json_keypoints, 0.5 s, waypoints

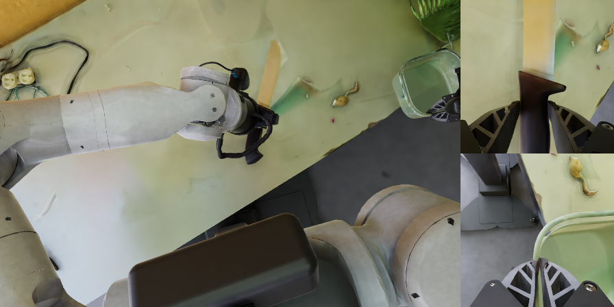R 153 -502 79, 15 24 -96, 98 -14 12, 2. L 265 -134 67, -1 -44 -90, -50 -78 38, 29. Camera 105 -20 812, 15 -5 -99, -33 -95 0
{"right": {"points": [134.7, -530.6, 194.0, 142.3, -500.0, 77.6, 164.3, -503.1, 80.4]}, "left": {"points": [266.6, -81.5, 175.0, 253.3, -153.0, 76.5, 277.6, -115.0, 57.8]}}

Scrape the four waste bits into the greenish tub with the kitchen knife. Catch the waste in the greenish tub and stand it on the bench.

{"right": {"points": [112.7, -540.4, 193.3, 118.2, -509.3, 77.1, 138.0, -510.4, 79.4]}, "left": {"points": [271.1, -89.1, 172.1, 257.9, -150.4, 69.3, 269.0, -135.9, 61.2]}}
